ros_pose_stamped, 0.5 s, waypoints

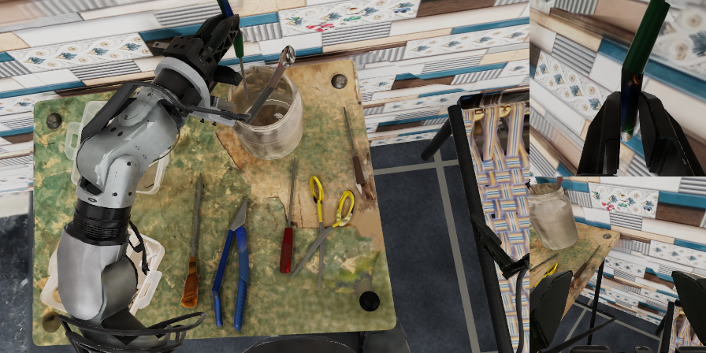R 240 -267 186, 87 41 -28, 42 -91 -5, 82. L 469 69 340, 83 -50 -25, 40 84 -36, 13. Camera 148 -9 848, 24 9 -97, -7 -99 -11
right_pose: {position: {x: 0.2398, y: -0.2674, z: 0.1863}, orientation: {x: -0.784, y: -0.157, z: -0.583, w: 0.146}}
right_gripper: {position: 0.0818}
left_pose: {position: {x: 0.4688, y: 0.0688, z: 0.3400}, orientation: {x: 0.064, y: 0.788, z: -0.272, w: 0.548}}
left_gripper: {position: 0.0128}

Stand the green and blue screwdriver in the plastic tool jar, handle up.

right_pose: {position: {x: 0.2398, y: -0.2675, z: 0.1863}, orientation: {x: -0.784, y: -0.157, z: -0.583, w: 0.146}}
left_pose: {position: {x: 0.4658, y: 0.0784, z: 0.2427}, orientation: {x: 0.071, y: 0.752, z: -0.298, w: 0.583}}
left_gripper: {position: 0.0000}
